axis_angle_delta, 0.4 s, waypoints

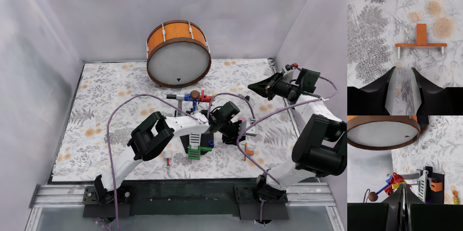R 402 -297 201, 71 63 -32, -10 -36 -93, 0. L 219 -248 38, -19 -78 -60, -97 25 -1, 23. Camera -126 23 853, 51 2 -86, 0 -100 -2

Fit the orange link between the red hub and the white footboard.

left position: -0.2 -2.9 -1.8; rotation: -0.90 -0.28 0.32 1.9; gripper: 2.4
